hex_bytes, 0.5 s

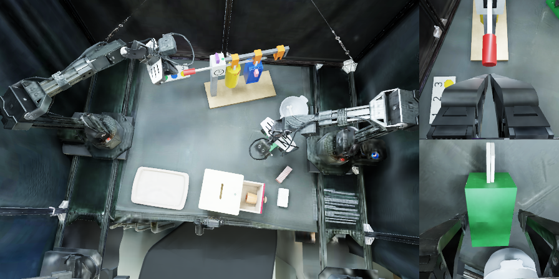R 266 1004 282, 0 100 3, -65 -2 76, 64. L -121 797 481, 63 77 14, 21 0 -98, 0. Camera 1054, 0 96 27, 100 0 0

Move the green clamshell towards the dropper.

8038008728098097FC003800800800800800800FFF
